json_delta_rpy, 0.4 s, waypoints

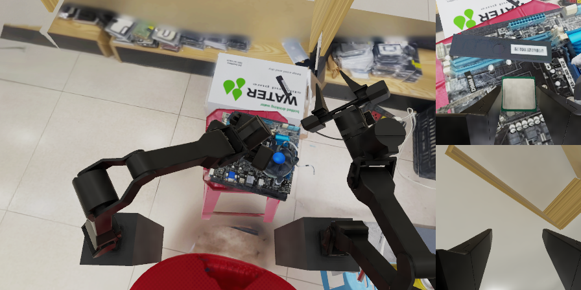R 347 -245 263, 95 31 3, -23 76 -61, 53. L 273 -61 53, 47 -27 -84, -49 -87 0, 31. Camera -36 11 840, 35 0 -94, 2 -100 1

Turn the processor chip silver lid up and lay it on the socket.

{"right": {"grip": 0.63}, "left": {"position": {"x": -3.4, "y": 0.5, "z": -9.9}, "rotation": {"roll": 0.2, "pitch": 0.2, "yaw": 0.0}, "grip": 0.00}}
